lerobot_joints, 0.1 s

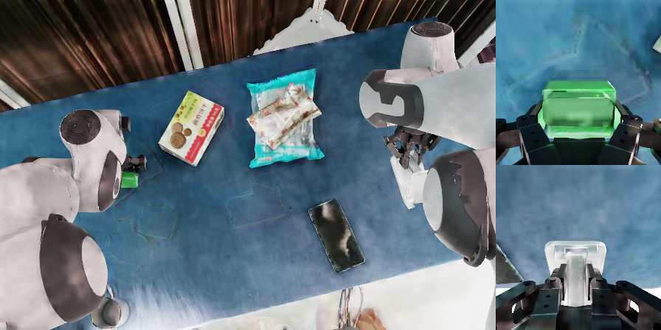R joints -7 48 -7 -107 -2 126 -58, 459 -390 122, -50 -1 -86, 3 -100 -1, 19. L joints 6 58 -5 -106 17 163 -48, 585 245 46, 0 2 -100, -18 -98 -2, 64. Camera 252 17 1245, 23 -5 -97, -21 -98 0
{"right_j1.pos": -6.6, "right_j2.pos": 48.1, "right_j3.pos": -7.1, "right_j4.pos": -107.2, "right_j5.pos": -2.3, "right_j6.pos": 125.7, "right_j7.pos": -57.9, "right_grip.pos": 23, "left_j1.pos": 5.9, "left_j2.pos": 58.1, "left_j3.pos": -4.7, "left_j4.pos": -105.6, "left_j5.pos": 17.4, "left_j6.pos": 162.6, "left_j7.pos": -48.1, "left_grip.pos": 76}

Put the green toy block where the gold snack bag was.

{"right_j1.pos": -6.6, "right_j2.pos": 48.1, "right_j3.pos": -7.1, "right_j4.pos": -107.2, "right_j5.pos": -2.3, "right_j6.pos": 125.7, "right_j7.pos": -57.9, "right_grip.pos": 0, "left_j1.pos": 7.6, "left_j2.pos": 59.5, "left_j3.pos": -6.0, "left_j4.pos": -104.0, "left_j5.pos": 17.4, "left_j6.pos": 162.2, "left_j7.pos": -46.0, "left_grip.pos": 28}
